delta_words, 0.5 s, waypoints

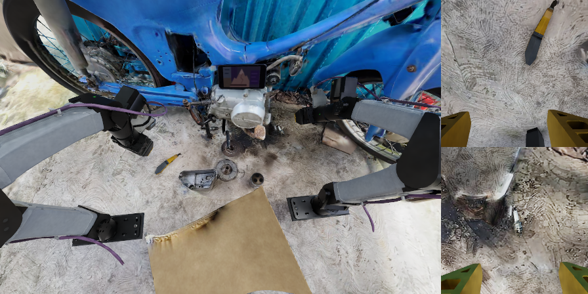R 380 593 424, -15 86 49, 97 3 24, 55. L -264 571 260, -9 99 10, 91 12 -40, 56. Camera 810, 4 91 42, 100 -5 0

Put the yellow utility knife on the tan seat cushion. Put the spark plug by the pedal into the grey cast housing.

R left 17 down 170 away 37 tipnear 9 ccw 5 tipright 4 close 1 L right 64 down 157 away 26 tipnear 10 cw 18 tipleft 6 close 1
